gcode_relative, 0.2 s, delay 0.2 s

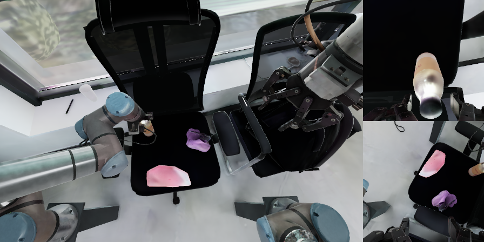R 258 -259 643, -2 17 -98, 83 56 8, 61. L 455 164 286, 34 2 -94, -7 100 0, 62. Camera 88 -30 950, 47 -2 -88, -3 -100 0

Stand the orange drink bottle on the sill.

T2 G91 G1 X-0.1 Y0.0 Z-1.4 A0.0 B0.0 C0.0 S61.7
